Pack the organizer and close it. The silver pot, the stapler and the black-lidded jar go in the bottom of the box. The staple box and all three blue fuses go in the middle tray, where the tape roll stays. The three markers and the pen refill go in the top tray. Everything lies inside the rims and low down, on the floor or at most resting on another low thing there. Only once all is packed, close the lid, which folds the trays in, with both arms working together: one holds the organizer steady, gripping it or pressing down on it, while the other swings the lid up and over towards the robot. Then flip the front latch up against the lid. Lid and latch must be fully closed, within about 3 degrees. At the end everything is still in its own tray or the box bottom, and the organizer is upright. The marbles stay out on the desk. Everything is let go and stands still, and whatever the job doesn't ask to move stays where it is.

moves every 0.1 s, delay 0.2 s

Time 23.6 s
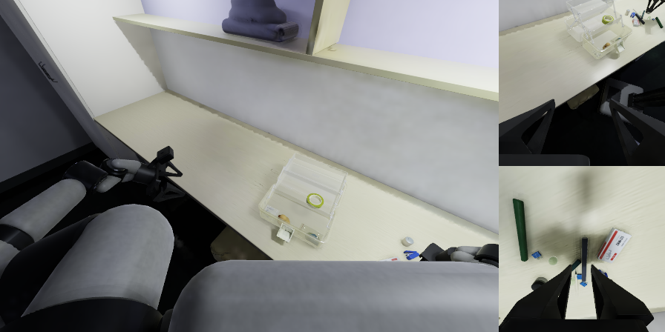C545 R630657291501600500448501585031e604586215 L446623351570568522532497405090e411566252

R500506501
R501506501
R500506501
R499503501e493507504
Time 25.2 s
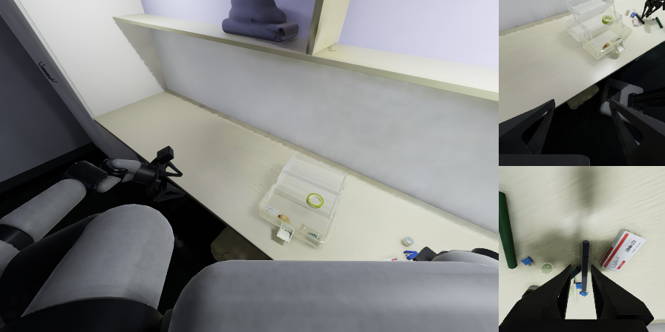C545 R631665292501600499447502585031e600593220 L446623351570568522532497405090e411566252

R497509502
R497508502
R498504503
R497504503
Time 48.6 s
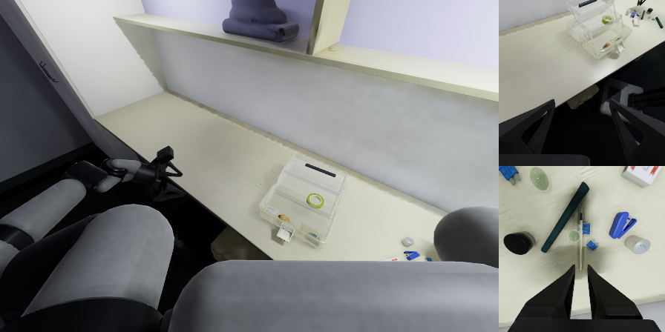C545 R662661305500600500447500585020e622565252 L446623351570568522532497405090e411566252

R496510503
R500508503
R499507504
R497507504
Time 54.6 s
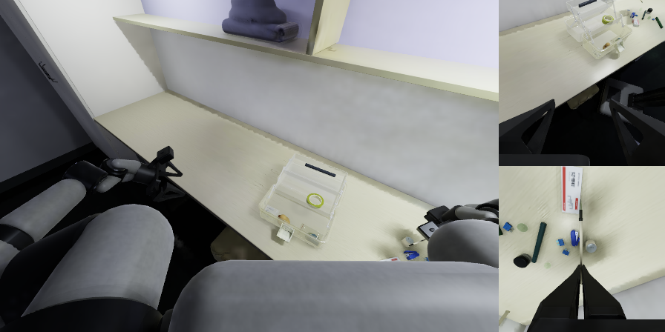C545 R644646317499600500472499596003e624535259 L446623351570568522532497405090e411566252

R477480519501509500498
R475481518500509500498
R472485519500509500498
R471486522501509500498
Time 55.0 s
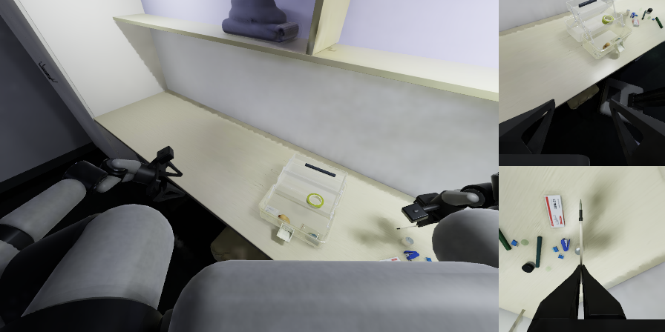C545 R634638323500600499487501599003e623528260 L446623351570568522532497405090e411566252

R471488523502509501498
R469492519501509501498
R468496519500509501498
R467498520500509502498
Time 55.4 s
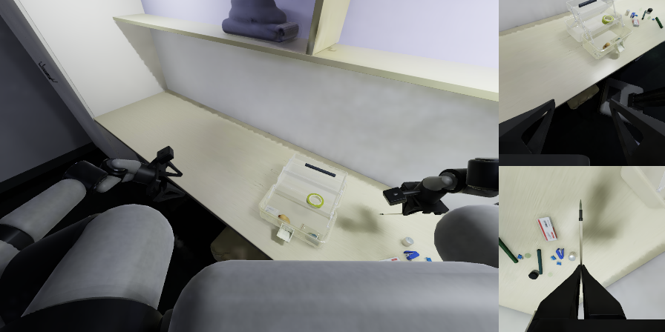C545 R625634331501600500499500600002e624531259 L446623351570568522532497405090e411566252

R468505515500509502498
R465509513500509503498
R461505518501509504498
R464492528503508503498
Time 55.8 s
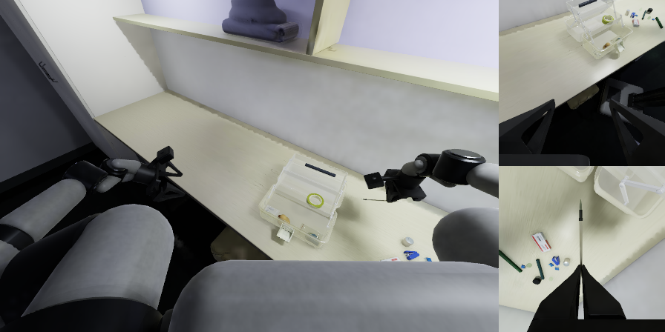C545 R614633339503600500512500599002e625551256 L446623351570568522532497405090e411566252

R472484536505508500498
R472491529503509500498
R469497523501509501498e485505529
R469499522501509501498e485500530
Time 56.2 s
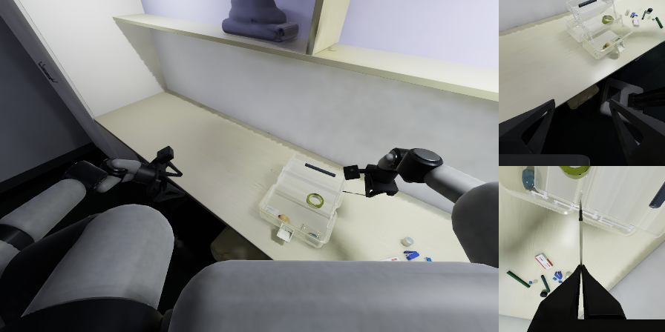C545 R601632347501600501524499597002e619565261 L446623351570568522532497405090e411566252

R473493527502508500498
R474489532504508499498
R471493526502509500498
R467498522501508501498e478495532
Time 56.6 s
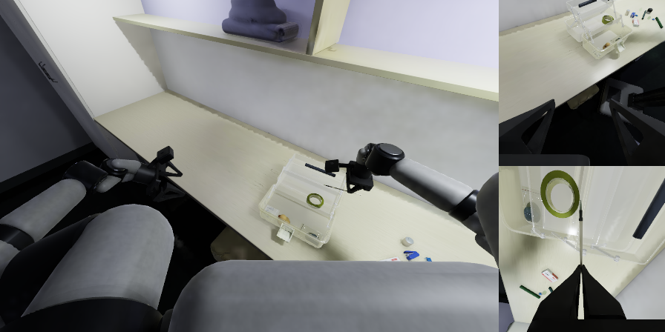C545 R589634354500600500536500593002e612568272 L446623351570568522532497405090e411566252

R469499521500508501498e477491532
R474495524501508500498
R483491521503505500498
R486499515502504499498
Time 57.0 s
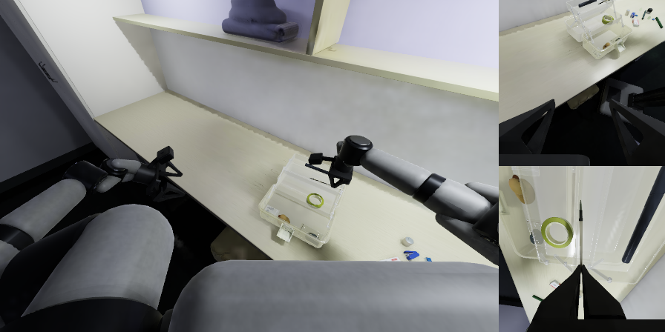C545 R577635361499600498547502588002e604568283 L446623351570568522532497405090e411566252

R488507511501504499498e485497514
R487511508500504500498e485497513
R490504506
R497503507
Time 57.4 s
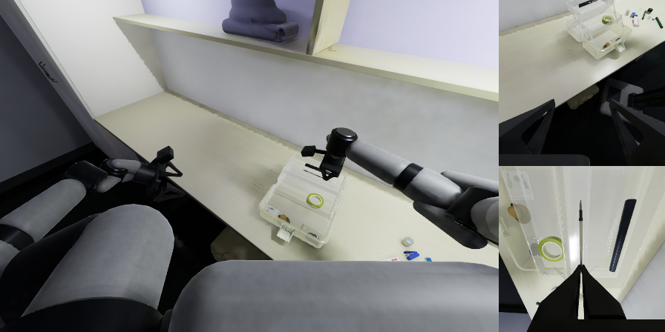C545 R572635367499600500552501585002e598568289 L446623351570568522532497405090e411566252

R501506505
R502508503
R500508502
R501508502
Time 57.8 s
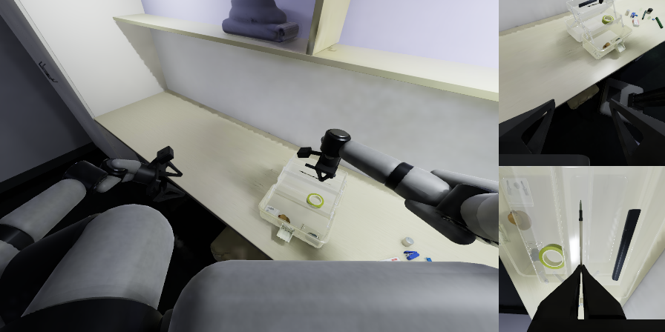C545 R569637368499600500553500585002e595569291 L446623351570568522532497405090e411566252

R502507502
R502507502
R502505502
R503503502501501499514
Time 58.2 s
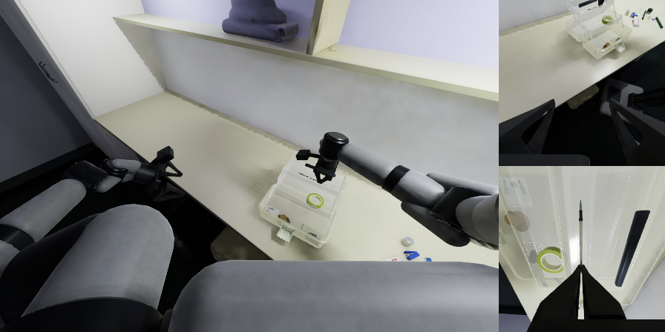C545 R569640368499600500553501585002e594570291 L446623351570568522532497405090e411566252

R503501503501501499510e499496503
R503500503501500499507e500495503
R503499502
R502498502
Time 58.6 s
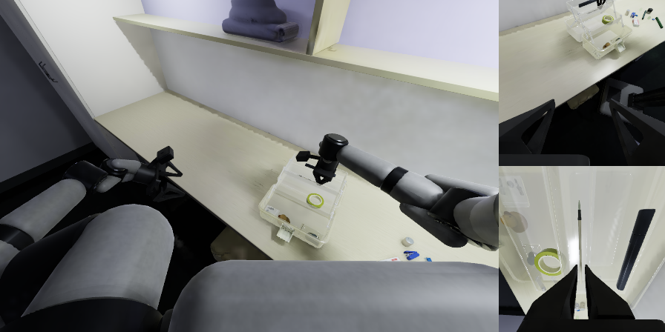C545 R569642368499600500554501584012e594571291 L446623351570568522532497405090e411566252

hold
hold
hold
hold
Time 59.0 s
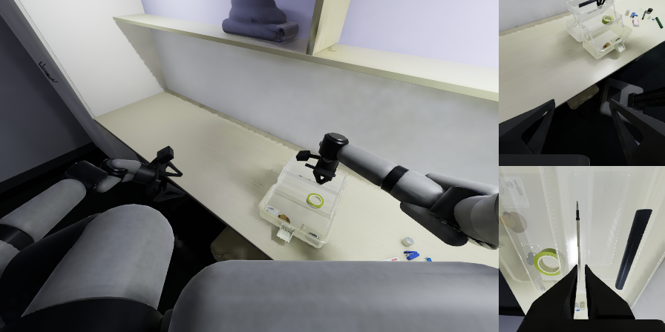C545 R569641369499600501554500584012e594570291 L446623351570568522532497405090e411566252

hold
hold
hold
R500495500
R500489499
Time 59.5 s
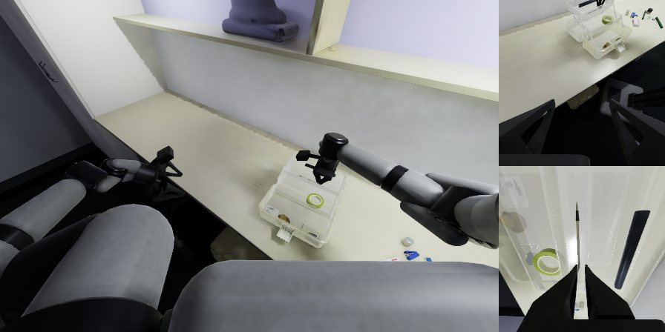C545 R569641369499600501554500584012e594570291 L446623351570568522532497405090e411566252

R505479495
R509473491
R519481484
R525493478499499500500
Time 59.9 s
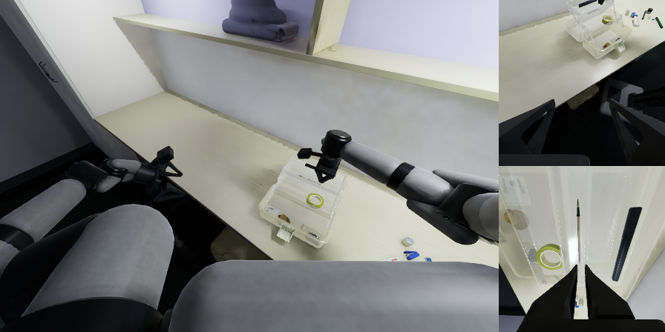C545 R571636368500600502553499585012e597567290 L446623351570568522532497405090e411566252

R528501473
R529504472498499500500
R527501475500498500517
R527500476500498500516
